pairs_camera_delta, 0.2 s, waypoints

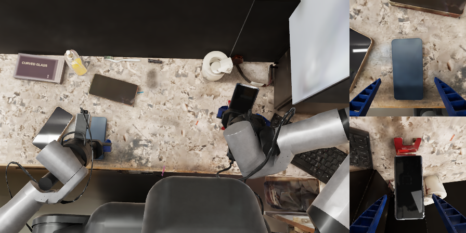R 206 -17 1023, 14 -30 94, -97 -25 6, 87. L -278 83 1113, 1 -15 99, 100 4 0, 101. Camera 1164, 0 -19 -98

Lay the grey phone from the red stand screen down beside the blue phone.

R: position x=+3 y=-7 z=+10 rotation rx=+0.5 ry=+0.6 rz=+0.5 grip=+15 | L: position x=+0 y=+0 z=+0 rotation rx=+0.1 ry=+0.1 rz=+0.0 grip=+1
